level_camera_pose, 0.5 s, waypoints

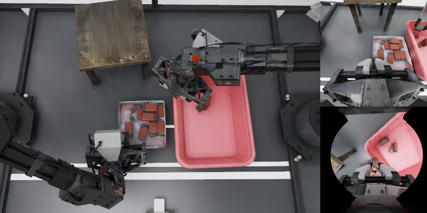R 53 689 256, -4 100 8, 83 8 -55, 23. L -110 741 140, -4 66 75, 100 -1 6, 2. Camera 795, 1 96 29, 100 -1 0
R513672314496600508583508445023 L472685285496566575600499506002

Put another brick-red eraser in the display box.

R482672303498600501600503491012 L472685285496566575600499506000
